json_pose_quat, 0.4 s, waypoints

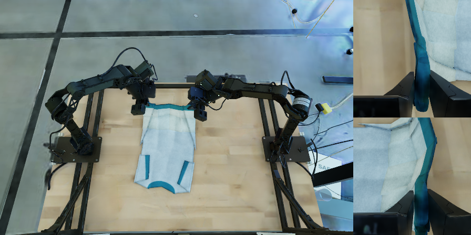R 175 -38 135, 2 61 -79, 100 -7 -3, 12. L 194 169 129, -4 -31 -95, -100 7 2, 12. Camera -298 38 1049, 41 -1 -91, -1 -100 1
{"right": {"position": [0.175, -0.038, 0.135], "rotation": [0.231, -0.695, -0.642, -0.229], "gripper": 0.012}, "left": {"position": [0.194, 0.169, 0.129], "rotation": [0.121, 0.675, -0.721, 0.099], "gripper": 0.012}}

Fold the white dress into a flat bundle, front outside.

{"right": {"position": [0.156, -0.036, 0.154], "rotation": [0.228, -0.696, -0.640, -0.232], "gripper": 0.000}, "left": {"position": [0.175, 0.170, 0.149], "rotation": [0.124, 0.671, -0.724, 0.101], "gripper": 0.000}}
